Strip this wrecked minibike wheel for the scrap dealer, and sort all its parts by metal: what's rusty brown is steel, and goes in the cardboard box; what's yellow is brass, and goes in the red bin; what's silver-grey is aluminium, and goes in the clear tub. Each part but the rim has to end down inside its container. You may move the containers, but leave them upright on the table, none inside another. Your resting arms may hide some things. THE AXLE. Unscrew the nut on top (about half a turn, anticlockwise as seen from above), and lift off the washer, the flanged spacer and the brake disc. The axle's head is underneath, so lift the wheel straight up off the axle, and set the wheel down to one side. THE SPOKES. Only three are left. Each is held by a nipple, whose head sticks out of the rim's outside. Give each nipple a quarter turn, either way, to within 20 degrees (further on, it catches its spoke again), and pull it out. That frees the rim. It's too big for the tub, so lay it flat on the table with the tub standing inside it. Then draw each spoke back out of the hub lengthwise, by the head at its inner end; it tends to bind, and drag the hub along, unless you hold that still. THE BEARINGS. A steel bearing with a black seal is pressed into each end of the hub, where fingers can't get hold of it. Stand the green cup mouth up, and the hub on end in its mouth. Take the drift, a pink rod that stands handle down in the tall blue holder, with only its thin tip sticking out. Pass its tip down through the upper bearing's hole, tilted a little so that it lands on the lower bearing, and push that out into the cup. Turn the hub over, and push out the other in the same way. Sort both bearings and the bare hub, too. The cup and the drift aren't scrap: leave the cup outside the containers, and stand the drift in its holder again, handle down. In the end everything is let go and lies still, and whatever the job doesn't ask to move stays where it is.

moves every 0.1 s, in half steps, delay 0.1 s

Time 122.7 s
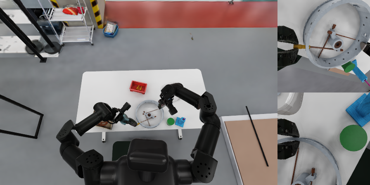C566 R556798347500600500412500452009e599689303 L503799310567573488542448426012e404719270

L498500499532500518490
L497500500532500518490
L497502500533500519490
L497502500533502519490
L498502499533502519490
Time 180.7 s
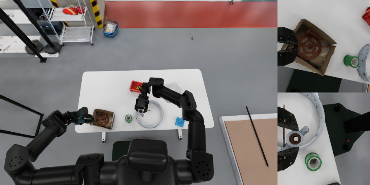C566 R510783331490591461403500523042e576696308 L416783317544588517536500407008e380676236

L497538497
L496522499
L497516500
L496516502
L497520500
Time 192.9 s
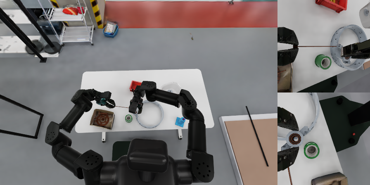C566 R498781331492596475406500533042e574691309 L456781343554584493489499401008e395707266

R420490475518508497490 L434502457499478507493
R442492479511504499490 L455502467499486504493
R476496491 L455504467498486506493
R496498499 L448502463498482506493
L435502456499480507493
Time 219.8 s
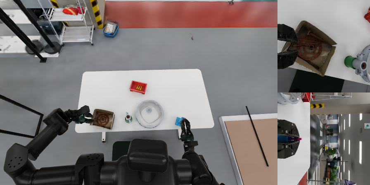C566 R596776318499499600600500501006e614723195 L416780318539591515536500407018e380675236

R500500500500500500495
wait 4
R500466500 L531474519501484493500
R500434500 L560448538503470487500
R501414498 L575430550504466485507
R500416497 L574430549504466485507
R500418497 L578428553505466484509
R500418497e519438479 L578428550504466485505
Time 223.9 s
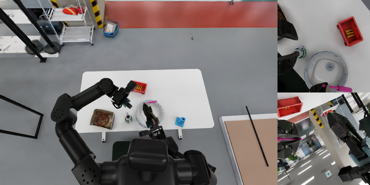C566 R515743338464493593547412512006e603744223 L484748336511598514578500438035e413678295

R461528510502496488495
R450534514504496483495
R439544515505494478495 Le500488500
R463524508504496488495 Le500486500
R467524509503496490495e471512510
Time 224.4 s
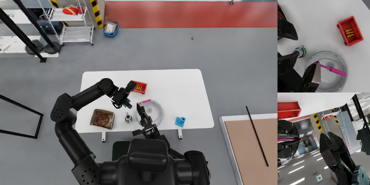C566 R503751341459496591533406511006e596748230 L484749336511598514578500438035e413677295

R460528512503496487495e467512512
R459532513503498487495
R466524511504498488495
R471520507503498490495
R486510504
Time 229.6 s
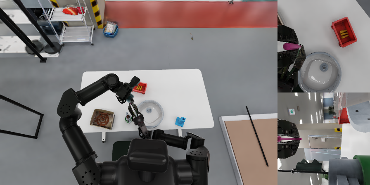C566 R489761345455500589411500455007e598742261 L489748343510599514579500438014e421673299

R500500500501500498516
R503502500500500500508
hold
hold
R500504500
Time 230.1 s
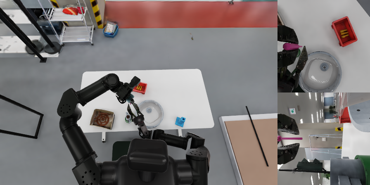C566 R489761345454500589411500454024e598742261 L490748343510599513579500438014e421673300

hold
hold
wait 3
R513498472
R522496443
R522500441498500499500
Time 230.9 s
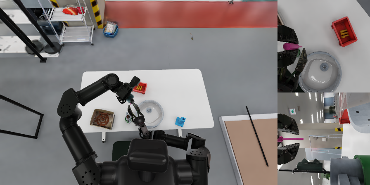C566 R491761340455500589411500455024e600741259 L490748343510599513579500438014e421673300

R510492446495500496524
R501482447495502496524
R495494439494500498539
R493514438493500497528
R496542448493500497519
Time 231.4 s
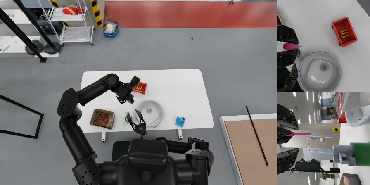C566 R492760328456505590410500456055e604741254 L490748343510599513579500438014e421673300

R494556457496500499508
R496560466497500497500
R497562469495500496500 Le498486499
R497564472 Le498486499
R497564472497500497500
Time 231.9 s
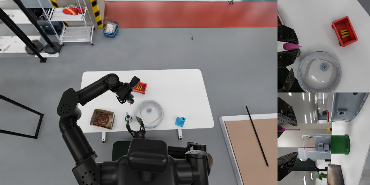C566 R491775318456509589410500456068e601744249 L489748343510599513579500438014e419673298

R497566472 L493514477505510494490
R496566473496500499500e473512499 L486530453509522489490
R496566473e473510502 L483536445507522488490
R496534486 L483536441507522488490
R498508499 L482534442507524488490
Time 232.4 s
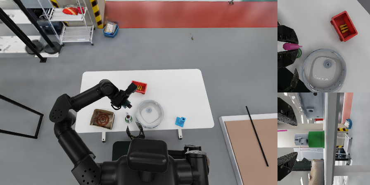C566 R491790312456512589410500456068e596747246 L486754335520596519569500427014e410678292

L483532445506522489490e448524450
L492520465502512494490e468506469
Re498498519 L494516472504510495490
Re498496522 L494516472504512495490
R496498502 L494516469502510494490
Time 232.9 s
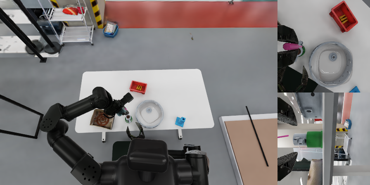C566 R491790312456512589410500456068e595747247 L483759327527594520559500420014e400683284

L497514475502508494490
L498512478501508496490
L498510480500508497490
L498508483500506497490
Re499496520 L498508483501506496490
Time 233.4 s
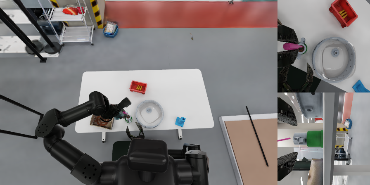C566 R490790312456512589410500456068e595747249 L481762322531593521554500416014e396686278

Re498496522 L498508483501506496490
L500506484
L503504490
L504502495
L504500495
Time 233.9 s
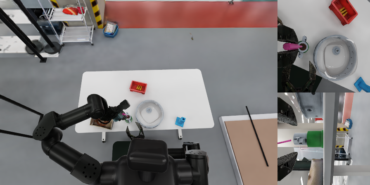C566 R490789312456512589410500456068e595746251 L480763320533592521552501415014e394686275

L504500495
L504500495
L503500497
hold
hold
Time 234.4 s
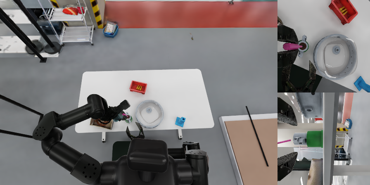C566 R490790312456512589410500456068e595746251 L481763320534592520552500414014e394687275

L503510503499502502490
L503520505498502506490
L505530504
L506536502
L506540502
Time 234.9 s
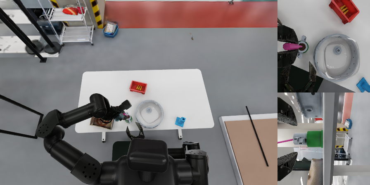C566 R490790312456512589410500456068e595746251 L482767321532593520551501414014e396688277

L508540499
L508540499
L508540499
L504534498
L503526497
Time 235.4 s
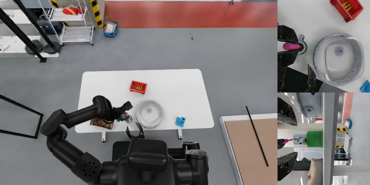C566 R490790312456512589410500456068e595746251 L483777322532593520551501414014e397692278

L501524498
L500524497
L501500496
L500476497
L494452501
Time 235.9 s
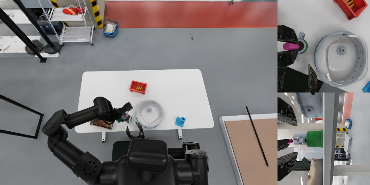C566 R490790312456512589410500456068e595746251 L484778321532593518551500414014e397693278

L491444498
L488440498
L487440497
L486436517
L487432536500498503490
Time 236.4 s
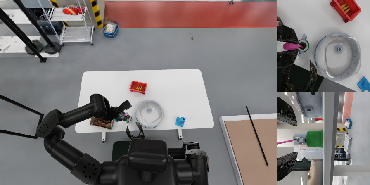C566 R490790312456512589410500456068e595746251 L481765320532593518551500414014e396687278

L487452561499498504490
L488474572498500506490
L487488564498500506490
L494490539
L495494532499498504490e513472516
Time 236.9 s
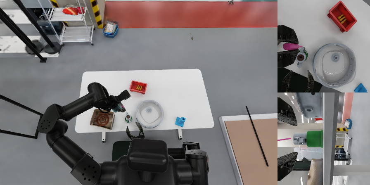C566 R490790312456512589410500456068e595746251 L478757333528595517551500414014e401682284

L492494532e515466517
L490492535499500504490
L493496528
L497498520
L495498516499500502490e509476508
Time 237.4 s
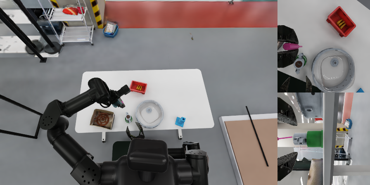C566 R490790312456512589410500456068e595746251 L476756340526595515551500414014e404677287

L496498515e509472508
L493496518499500504490
L495498516
L497498513
L498500506
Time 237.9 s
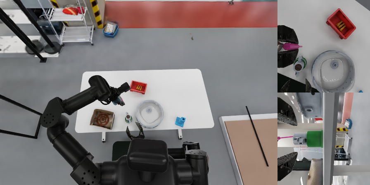C566 R490790312456512589410500456068e595746251 L476755344525596514551500414014e406673289

Le502488501
Le502488501
hold
hold
hold
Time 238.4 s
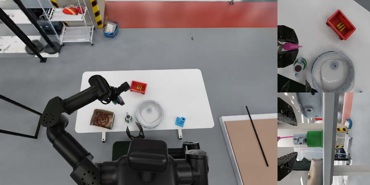C566 R490790312456512589410500456068e595746251 L475755344524596515551500414014e406672289

hold
hold
hold
hold
R491500521
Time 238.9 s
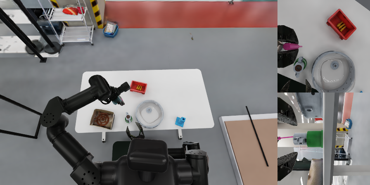C566 R490790312456512589410500456068e595746252 L475756344524596514551500414014e406672289

R483500540
R487496536
R490498528
R487502526
R487500528
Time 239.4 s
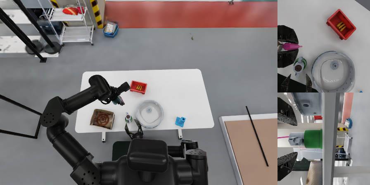C566 R487790319456512589410500456068e592746254 L475756344524596514551500414014e406672289

R492500519
R495500516
R493500515
R495498516
R493500515
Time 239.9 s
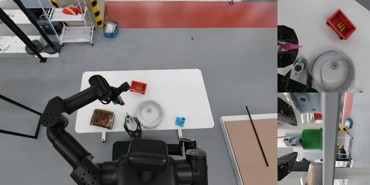C566 R485790323456512589410500456068e589747256 L475756344524596514551500414014e406672289

R495500516
R493500515
R497500510501502498460
R499500504501500498460
R500500500500500500460
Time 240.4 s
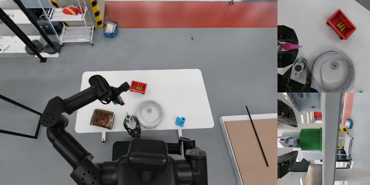C566 R484790326457512589410500456043e588747257 L475756344524596514551500414014e406672289

R502500501500500500460
R503500500500500500460
R503500500500500500460
R502500501500500500460
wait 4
R498476506
R494454513
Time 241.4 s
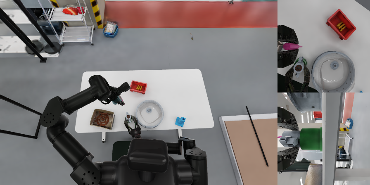C566 R484790326456512589410500456042e588747257 L475756344524596514551500414014e406672289

R489436520
R489434520
R491458511486504530490
R496480505472508560490
R498504496466510568490
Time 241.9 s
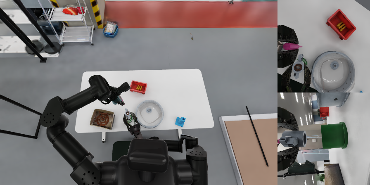C566 R482778330456512589411484458042e590745259 L475756344524596514551500414014e406672289

R499508494466510568490
R498504496465510569490
R498504496465510569490
R497500495466510568490e473516445
R497500495465510569490e477512446
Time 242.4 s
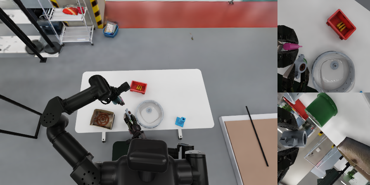C566 R483779330456512589442420482042e584750246 L475756344524596514551500414014e406672289

R498498496465510572490
R497496497467510571490
R497494497467510571490
R495492496467510571490
R497492497467510571490
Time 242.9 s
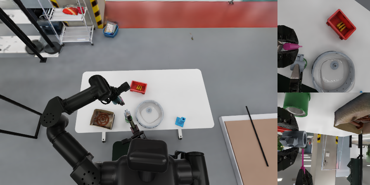C566 R482779329456512589502401514042e581752235 L475756344524596514551500414014e406672289

R498492499467510571490
R502492501467510571490
R502494501467510571490
R502494501467510571490
R502494501467512571490
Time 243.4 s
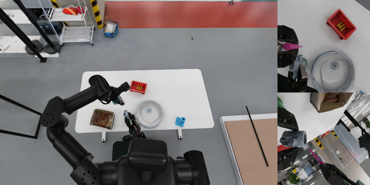C566 R482779329456512589555426538042e580752226 L475756344524596514551500414014e406672289

R503494503467512571490
R502498501467510571490e491498483
R503500503466510568490e492498488
R500498503466510568490
R502498494480506541490
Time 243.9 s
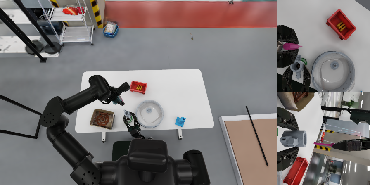C566 R482779329456512589588487545042e579751220 L475756344524596514551500414014e406672289

R504500488496504512490
R504498485e524500512
R503496484e529500518
R498492486
R496490492
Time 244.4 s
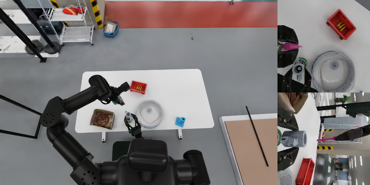C566 R484780327457512590590499543042e580751220 L475756344524596514551500414014e406672289

R498492496
R497492497e508500506
R497492497e505500507
R494492501
R494492501
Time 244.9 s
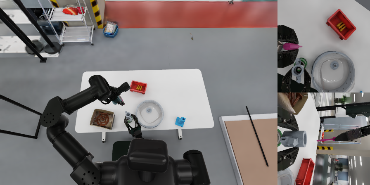C566 R484779326457512590590499543042e582750220 L475756344524596514551500414014e406672289

R497494500
R497496500
hold
hold
hold
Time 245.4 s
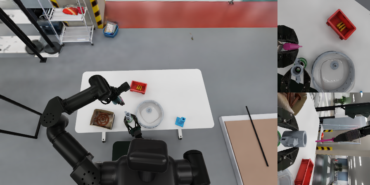C566 R484778326457511590590500543042e581751220 L475756344524596514551500414014e406672289

hold
R501520498
R503538497
R502548494
R500526497
R500520500e507502521
R499520502e507502523
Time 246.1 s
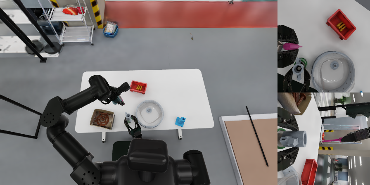C566 R484785325457511590590501543042e580751222 L475756344524596514551500414014e406672289

R500524500
R499518502
R498514506
R497512507
R494508511e502502522
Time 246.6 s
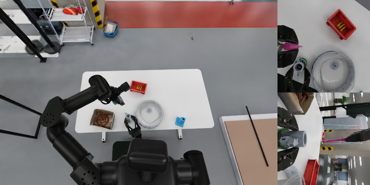C566 R484789326457511590590500543042e580752226 L475756344524596514551500414014e406672289

R494504513e504502527
R494502511
R499504504498498499523
R502506501498500499523
R503504500498500499521
